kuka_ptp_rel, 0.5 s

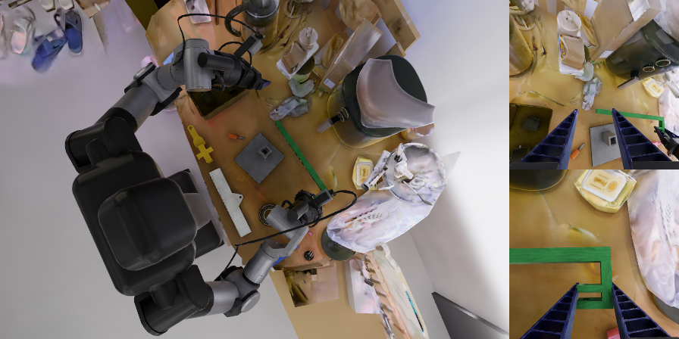R joints -27 -25 18 -103 -14 79 -69, 482 -199 74, 59 3 -81, 14 -99 7, 46. L joints -37 37 10 -125 41 109 40, 468 245 304, 65 -12 -75, 26 -89 37, 51. Camera 281 -58 1347, 3 5 -100, 90 -44 1

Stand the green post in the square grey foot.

R: PTP_REL {A1 -3.46, A2 -1.05, A3 1.96, A4 -2.00, A5 -0.36, A6 3.41, A7 -3.00}
R: GRIP(0.0)
L: PTP_REL {A1 -8.44, A2 8.27, A3 -10.81, A4 4.63, A5 12.14, A6 -0.08, A7 -32.15}
L: GRIP(50.5)
